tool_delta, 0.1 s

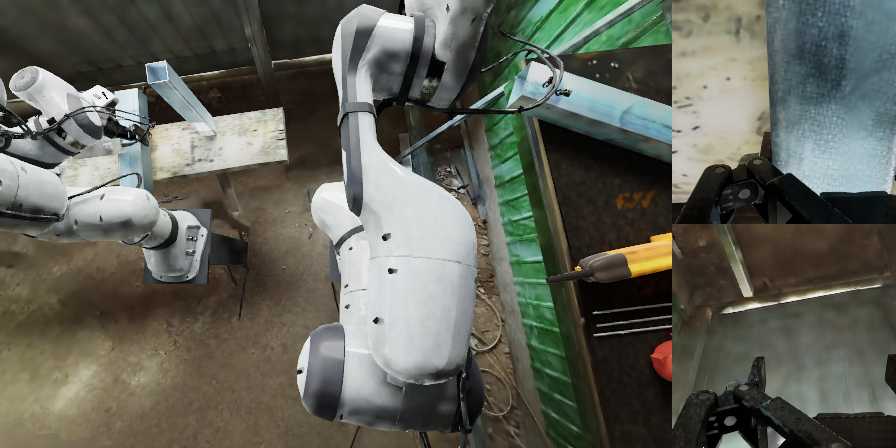R 134 541 462, -1 87 49, -100 -2 2, 88. L -657 915 392, 0 100 -1, -99 0 -15, 77. Camera 948, 0 99 14, 100 0 0

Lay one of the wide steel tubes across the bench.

L500500507500500500460
